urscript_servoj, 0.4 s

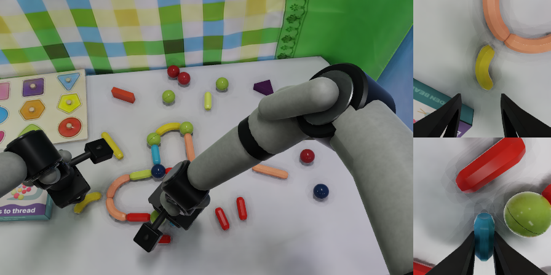R joints -83 -5 -116 -91 28 31 -29, 276 77 17, 0 0 -100, 68 73 0, 17. L joints -56 71 -76 -116 30 56 -30, 332 292 76, 0 0 -100, -85 -53 0, 39. Camera 43 40 830, 46 -5 -89, -11 -99 0
servoj([-1.4516, -0.0948, -2.0270, -1.5905, 0.4852, 0.5351, -0.5137]) # right
rq_move(206) # right
servoj([-0.9795, 1.2450, -1.3216, -2.0166, 0.5278, 0.9760, -0.5230]) # left
rq_move(143) # left

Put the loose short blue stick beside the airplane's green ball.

rq_move(164) # right
servoj([-0.9393, 1.2083, -1.3132, -1.9833, 0.5285, 0.9717, -0.4898]) # left
rq_move(139) # left
